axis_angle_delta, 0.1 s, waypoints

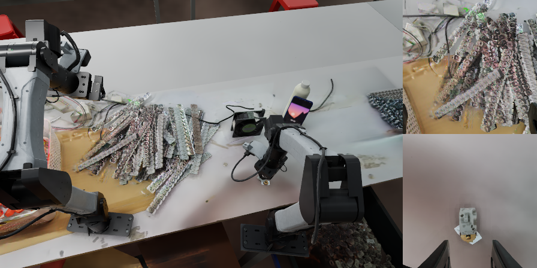R 213 -254 51, -1 0 -100, 77 -64 -1, 35. L 280 321 323, 49 0 -87, 0 -100 0, 98. Camera -192 -39 842, 57 3 -82, 8 -100 3

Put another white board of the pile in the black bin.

right position: 0.0 0.2 -1.6; rotation: 0.23 -0.97 0.09 0.3; gripper: 3.4
left position: 0.0 0.0 0.0; rotation: -0.82 0.01 -0.57 0.1
